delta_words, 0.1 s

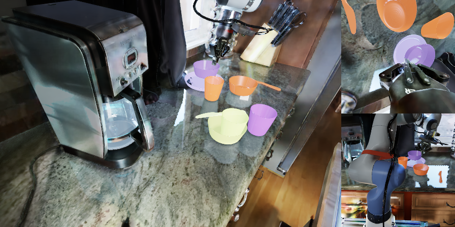R 213 332 848, -20 97 -16, -76 -26 -59, 2. Camera 422, 1 60 80, 100 -1 0

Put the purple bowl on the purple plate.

R left 4 tipaway 0 close 2
